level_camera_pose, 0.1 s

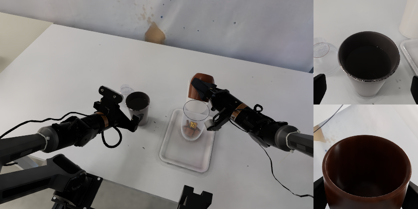R 142 497 450, -62 6 78, -58 -71 -40, 75. L -97 594 426, 46 55 70, 83 0 -55, 99. Camera 727, 0 80 60, 100 0 0
R535624362438506578442429460075 L476648357546555570583500445099

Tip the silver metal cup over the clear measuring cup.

R534624362431503572442439446063 L476648357546555570583500445100
